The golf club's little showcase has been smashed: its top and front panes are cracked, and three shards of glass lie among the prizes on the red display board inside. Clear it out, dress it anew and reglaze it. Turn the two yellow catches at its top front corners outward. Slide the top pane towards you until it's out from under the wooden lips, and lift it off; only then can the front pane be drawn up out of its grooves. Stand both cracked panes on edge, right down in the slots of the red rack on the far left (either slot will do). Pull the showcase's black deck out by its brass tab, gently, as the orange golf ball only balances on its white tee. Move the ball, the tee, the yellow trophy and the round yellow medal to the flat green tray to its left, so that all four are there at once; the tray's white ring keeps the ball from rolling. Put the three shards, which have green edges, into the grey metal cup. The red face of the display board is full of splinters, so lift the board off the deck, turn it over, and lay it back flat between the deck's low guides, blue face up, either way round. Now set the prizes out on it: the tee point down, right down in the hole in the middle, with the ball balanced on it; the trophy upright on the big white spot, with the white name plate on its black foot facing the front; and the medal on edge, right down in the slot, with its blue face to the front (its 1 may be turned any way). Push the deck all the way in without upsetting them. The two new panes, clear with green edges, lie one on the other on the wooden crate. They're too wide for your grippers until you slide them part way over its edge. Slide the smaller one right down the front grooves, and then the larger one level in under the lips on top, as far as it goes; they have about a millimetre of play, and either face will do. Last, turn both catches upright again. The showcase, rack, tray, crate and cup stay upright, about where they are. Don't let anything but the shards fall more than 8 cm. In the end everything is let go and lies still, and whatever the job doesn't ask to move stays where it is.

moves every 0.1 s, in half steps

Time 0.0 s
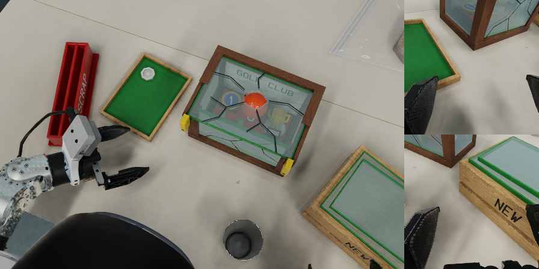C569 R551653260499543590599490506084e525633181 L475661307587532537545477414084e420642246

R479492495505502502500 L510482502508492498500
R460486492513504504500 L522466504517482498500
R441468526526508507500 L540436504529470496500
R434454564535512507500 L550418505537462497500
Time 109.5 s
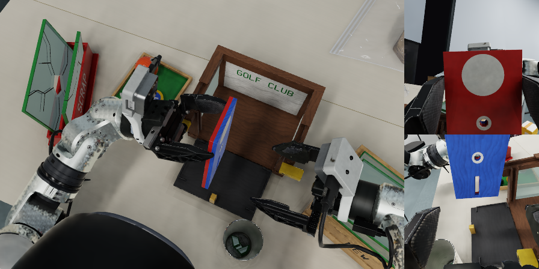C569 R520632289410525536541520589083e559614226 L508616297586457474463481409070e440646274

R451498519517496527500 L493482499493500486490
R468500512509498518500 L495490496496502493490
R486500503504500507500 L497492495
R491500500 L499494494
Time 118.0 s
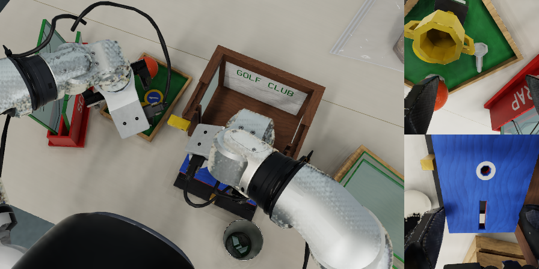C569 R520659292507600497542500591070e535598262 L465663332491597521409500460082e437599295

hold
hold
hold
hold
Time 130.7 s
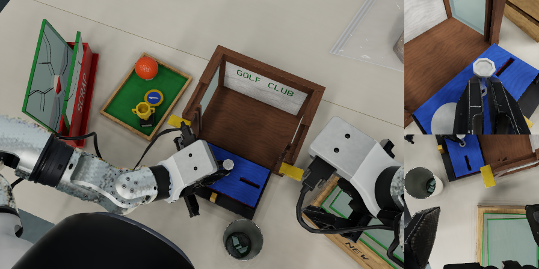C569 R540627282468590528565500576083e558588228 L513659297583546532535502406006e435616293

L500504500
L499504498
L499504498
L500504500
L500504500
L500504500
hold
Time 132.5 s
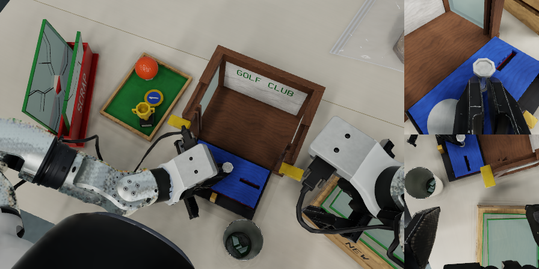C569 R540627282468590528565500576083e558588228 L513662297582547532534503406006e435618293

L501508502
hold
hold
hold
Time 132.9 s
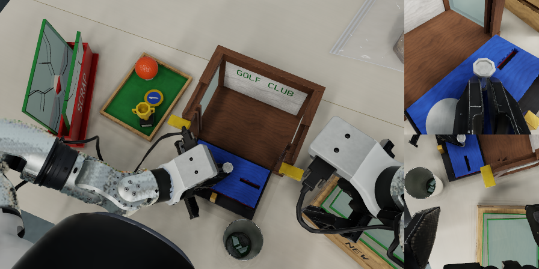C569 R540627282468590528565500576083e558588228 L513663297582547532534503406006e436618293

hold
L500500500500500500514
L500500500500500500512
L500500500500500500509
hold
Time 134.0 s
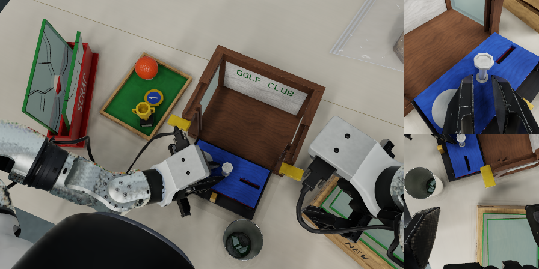C569 R540627282468590528565500576083e558588228 L509661296582547531534503406017e432615292

L459474495492510515500
L442472506484516531500
L410466513471526553500
L388464511461532568500
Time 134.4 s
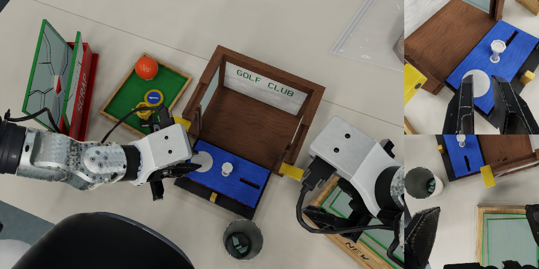C569 R540627282468590528565500576083e558588228 L498653300574564520522505403017e425602289

L374460530471528578500
L366462545482522582500
L388484579493508569500
L411504605500496556500
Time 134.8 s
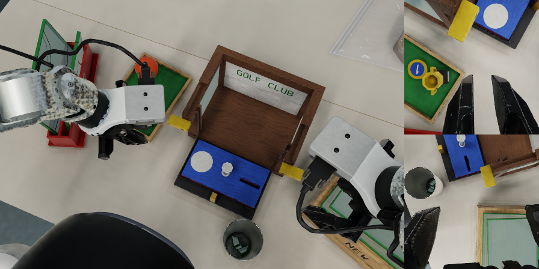C569 R540627282468590528565500576083e558588228 L479648309541591504507502400017e424593286

L451524600499496537500
L477528585499498523500
L493524560498500513500e537522528
L497516547498498510500e529520521
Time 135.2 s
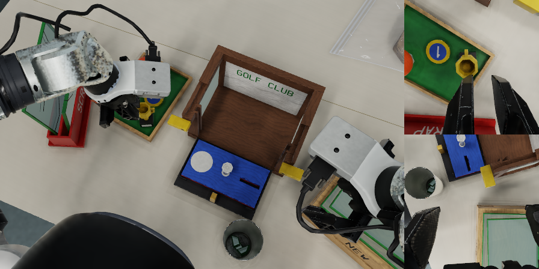C569 R540627282468590528565500576083e558588228 L475654320526597500505499400017e432595292

L500502530
L502490521
L501492511
L502494508
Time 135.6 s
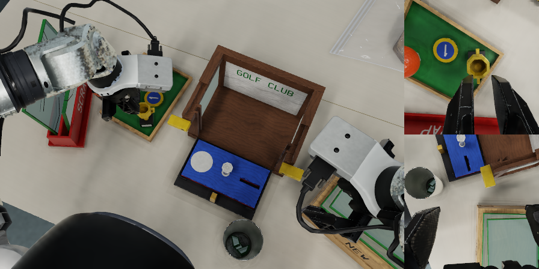C569 R540627282468590528565500576083e558588228 L475654323524597501505500400017e434596293

L502494508
L501494506
L503494505
L502496504
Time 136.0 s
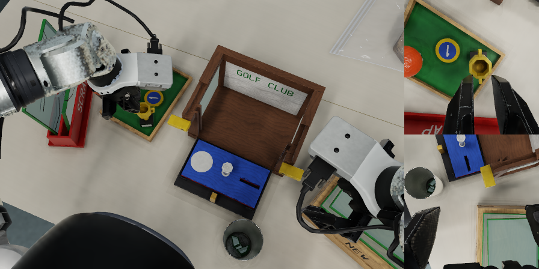C569 R540627282468590528565500576083e558588228 L475654323525597501506500400017e434596293

hold
hold
hold
L504516500501500497522
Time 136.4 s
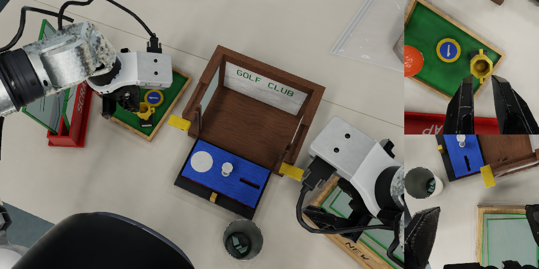C569 R540627282468590528565500576083e558588228 L475654323525597501506500400022e434597294

L509536500501498497522
L511546499499496498512
L512542498
L507524501
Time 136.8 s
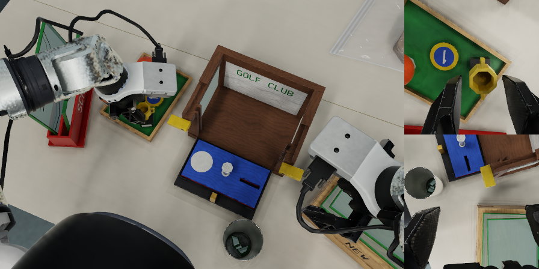C569 R540627282468590528565500576083e558588228 L476661323525597502507500400038e436599295

L504510500
hold
L503502496
L501502497
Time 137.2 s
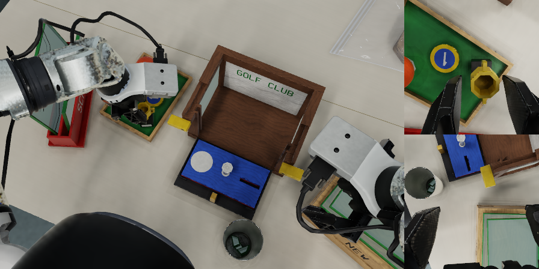C569 R540627282468590528565500576083e558588228 L476662324525597502507500400038e436600295

L500504496
L501502497
hold
hold
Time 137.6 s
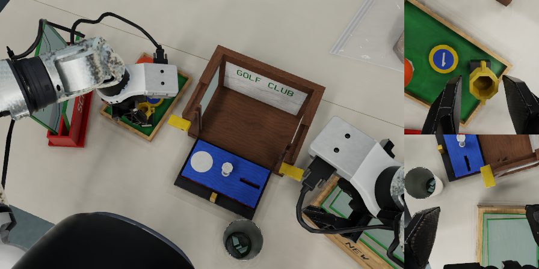C569 R540627282468590528565500576083e558588228 L477662323526597502507500400038e436600295

hold
L499500498500500500476
L499500498500500500476
L499500498500500500487
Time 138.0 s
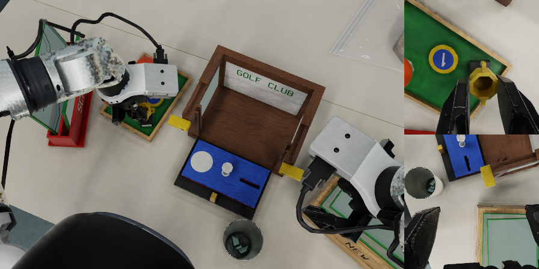C569 R540627282468590528565500576083e558588228 L477662323526597502507500400024e436600295

L498502501500500500492
L498500501500500500492
L498500501500500500492
L499488498
L500476500
L500466500
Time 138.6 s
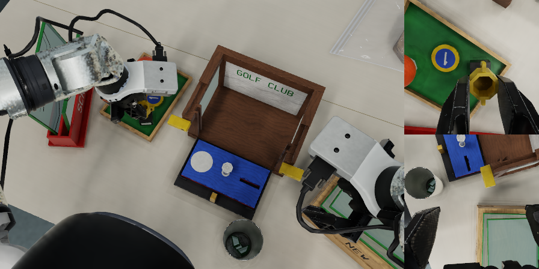C569 R540627282468590528565500576083e558588228 L477659323526596502508500400024e435599294

L498464501
L500454482496506500490
L499446464493510499490
L504430439489520501490
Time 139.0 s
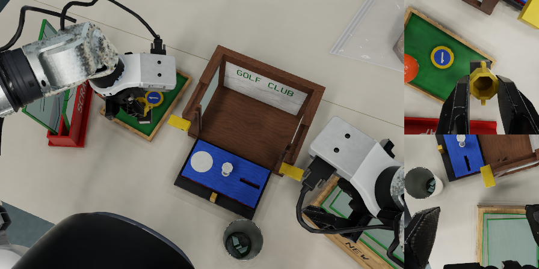C569 R540627282468590528565500576083e558588228 L477650320528596498504497400024e434595293

L507418422488524502490
L522428421504534512490
L531448425521540518490
L541478427532550522490
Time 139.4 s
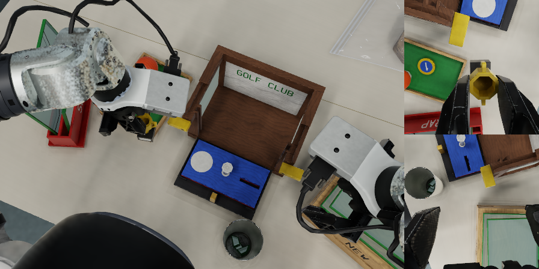C569 R540627282468590528565500576083e558588228 L482638306521598498482501402024e435588291

L549498425533558521490
L561526436512552510490
L572540456491542496490
L568546496482516487490
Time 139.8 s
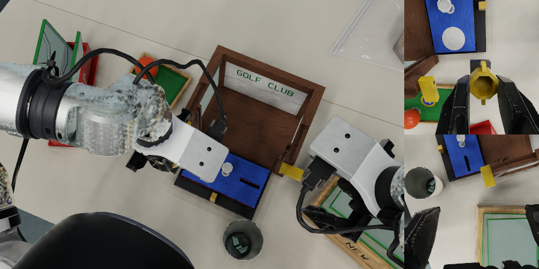C569 R540627282468590528565500576083e558588228 L492643295516599495453503412024e446588295

L563542530485500485490
L548534545492490489490
L539528545494490489490
L523530531498494492490e511534508
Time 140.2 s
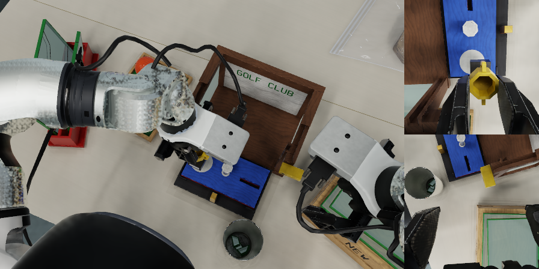C569 R540627282468590528565500576083e558588228 L500650300523597489456500410024e450594297

L511534517e505534506
L506526508
L508516507
L508510507
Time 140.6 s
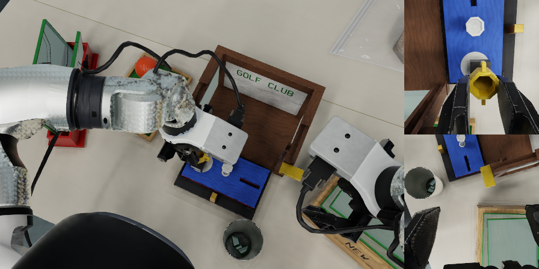C569 R540627282468590528565500576083e558588228 L501655301523596488457499410024e450599298

L507504505
L505502504
L503500505
L503500505
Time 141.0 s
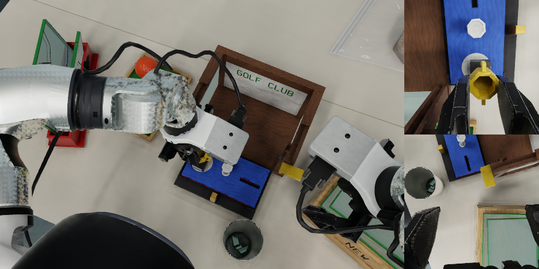C569 R540627282468590528565500576083e558588228 L501655301524596488457500410024e450599298

L502502504
hold
hold
hold
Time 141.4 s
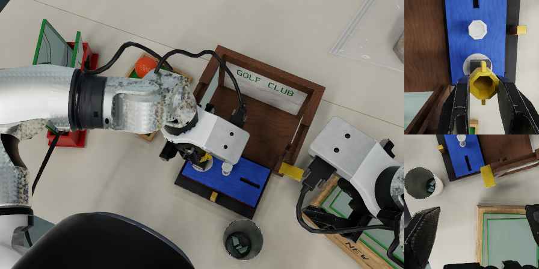C569 R540627282468590528565500576083e558588228 L501655301524596489456500410024e450599298

L496482502501498502525
L495464503501498502525
L485442501498498501517
L478432500
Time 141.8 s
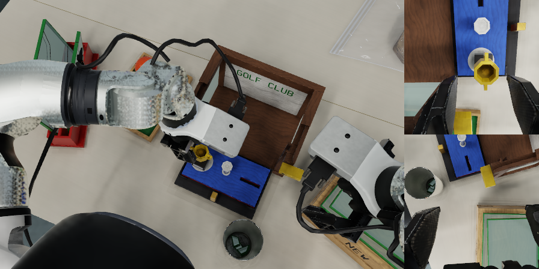C569 R540627282468590528565500576083e558588228 L500649303524597491458502409047e449595297

L464420501
L455412501497498499500
L439402505497494499500
L429394508497492499500
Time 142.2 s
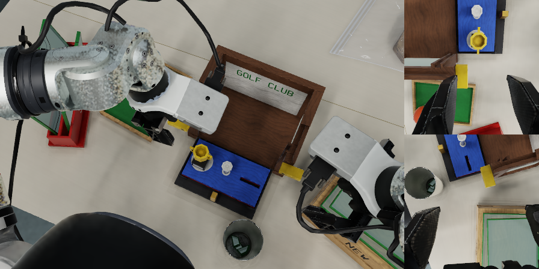C569 R540627282468590528565500576083e558588228 L492632305526596492461503408047e440588293

L428460508497476495500
L429532515497456490500
L448590513496450488500
L472602512498458488500
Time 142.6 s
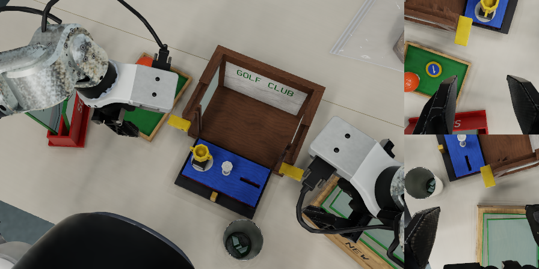C569 R540627282468590528565500576083e558588228 L479639309532595499486503401047e429591289

L488606533499452485500
L493604556501444479500
L499582584503432476500
L504562602504424473500
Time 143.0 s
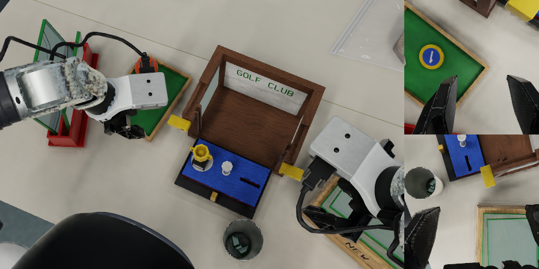C569 R540627282468590528565500576083e558588228 L477658319538592511521503402047e427599290

L504536597503432476500e515546515
L502524585502442478500e515542512
L502506560502460486500
L505494545502474487500
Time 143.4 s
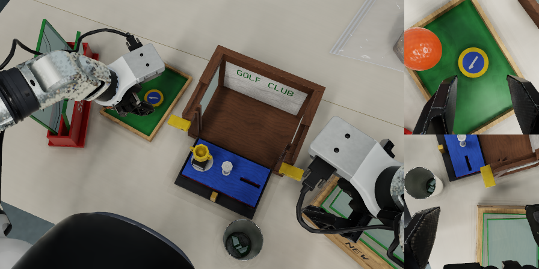C569 R540627282468590528565500576083e558588228 L477664332540588525551501414047e430606292

L504492521501486493500
L504494507499494494500
L504494500
L505494497
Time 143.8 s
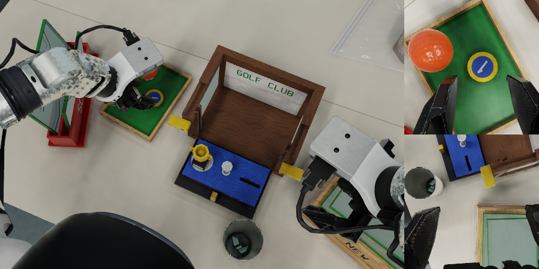C569 R540627282468590528565500576083e558588228 L476664334540587528554501416047e430607292

L505494497
L505494497
L504494498
L502496499
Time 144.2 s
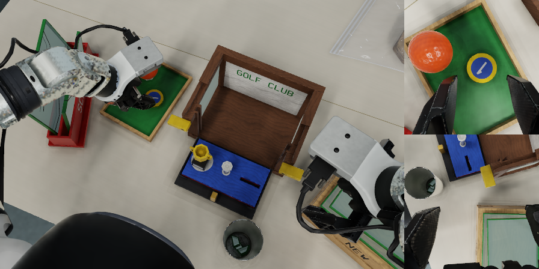C569 R540627282468590528565500576083e558588228 L477664334541587527555500416047e430607292

hold
hold
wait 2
L506516503
L512534505
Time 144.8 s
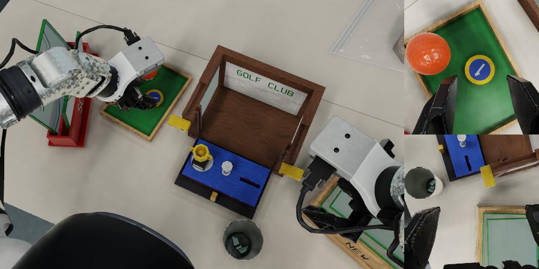C569 R540627282468590528565500576083e558588228 L478665334543587526554499416047e431607293

L511542508
L505544509
L499528507
L497516504
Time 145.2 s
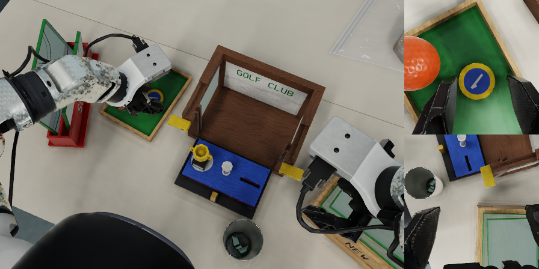C569 R540627282468590528565500576083e558588228 L480670334544586526554498416047e433610294

L496508500
L496506500
L496506500
L496506500
L496506500
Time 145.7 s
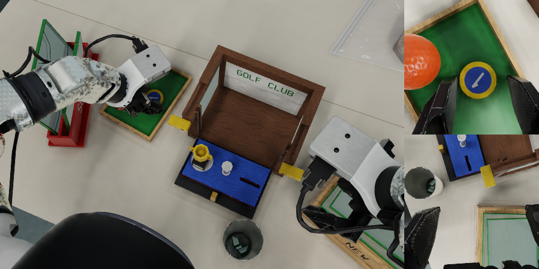C569 R540627282468590528565500576083e558588228 L480671334543586526554499416047e433611294

L498504501
hold
hold
hold
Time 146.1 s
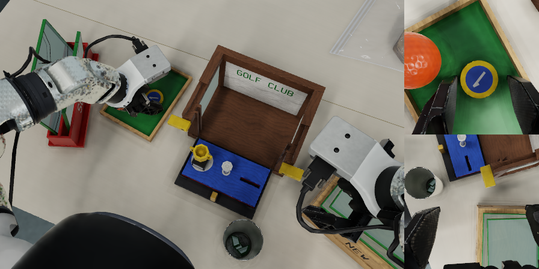C569 R540627282468590528565500576083e558588228 L480671334542587526554499416047e433611294

R500500500500500500460 L500500500500500500480
R500500500500500500460 L500500500500500500480
R500500500500500500460 L500500500500500500488
R500502500500500500474 L498500501500500500493
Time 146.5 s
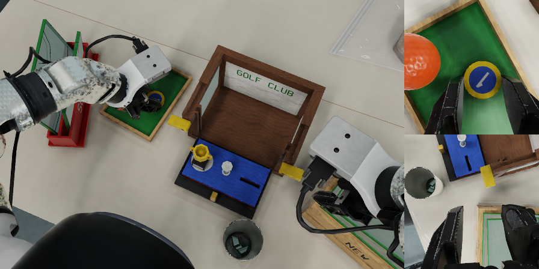C569 R540627282468590528565500576032e558588228 L480671334543587526554499416035e433611294

R500500500500500500486 L498500501500500500493
L498500501500500500493
L499500498
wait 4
L498488501
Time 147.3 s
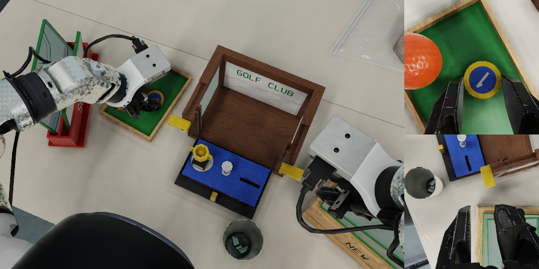C569 R540627282468590528565500576023e558588228 L479671335542587527554499416035e433610294

L498476501
L502466499
L507460496
L504454473519506492490
